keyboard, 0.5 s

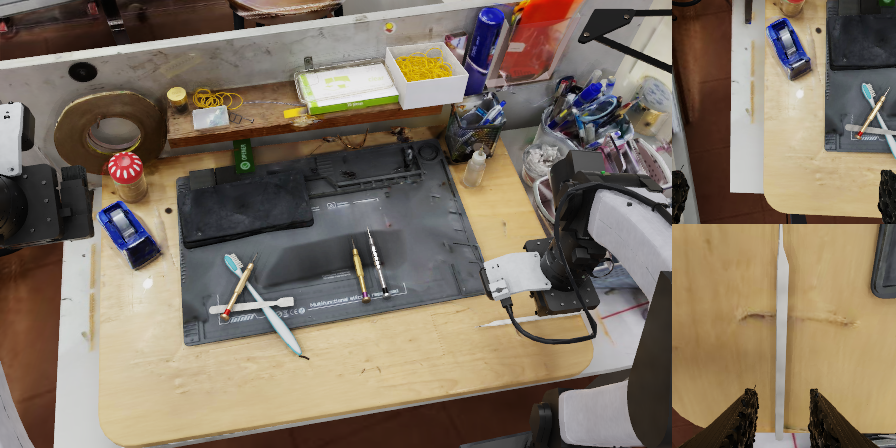R 285 761 361, 0 100 -1, -15 1 99, 27. L -298 500 326, -9 89 46, 98 0 19, 94. Camera 813, 0 84 54, 100 0 0

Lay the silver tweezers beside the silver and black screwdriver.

R> d3 f23 w1
